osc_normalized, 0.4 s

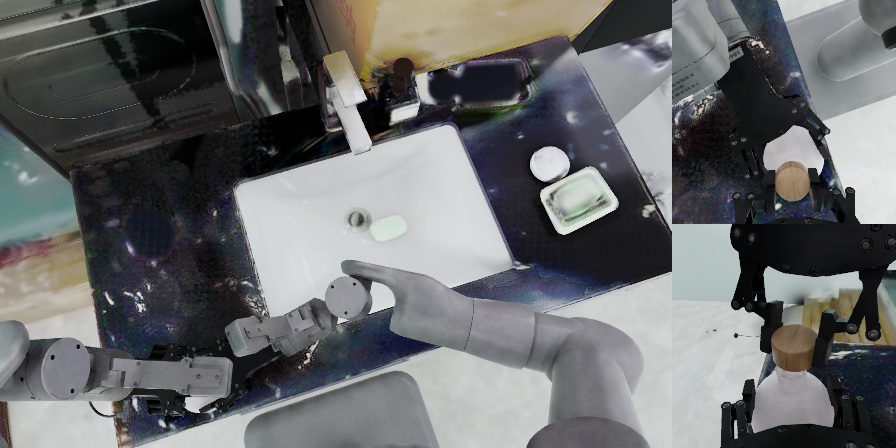R 249 163 227, -17 96 -21, 99 17 0, 64. L 252 169 289, -10 -33 -94, -95 30 0, 28. Camera 154 -17 1084, 30 -10 -95, -31 -95 0

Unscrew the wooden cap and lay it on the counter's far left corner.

[-0.003, 0.001, -0.001, 0.000, 0.000, 0.000, -1.00, 0.137, 0.033, 0.048, 0.002, 0.004, 0.000, 0.61]
